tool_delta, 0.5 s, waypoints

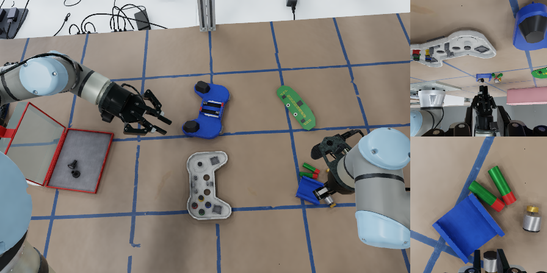R 286 773 183, 0 100 0, 89 0 45, 21. L -147 669 339, 83 44 -35, 39 -1 92, 30. Camera 823, -5 91 42, 100 6 0

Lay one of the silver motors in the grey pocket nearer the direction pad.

R490506503500500496499 L500500500500500500499
